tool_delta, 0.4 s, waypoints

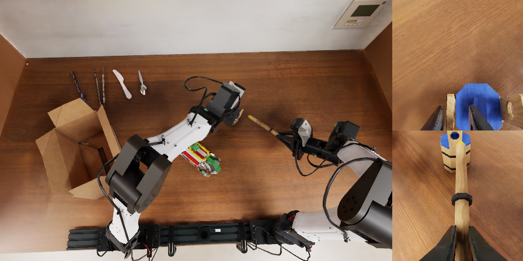R 303 706 255, -69 51 51, 60 0 80, 11. L 124 696 367, 39 73 56, 82 0 -58, 21. Camera 793, 0 93 36, 100 0 0

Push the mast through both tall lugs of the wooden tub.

R500496504502502501489 L505501499499501501501
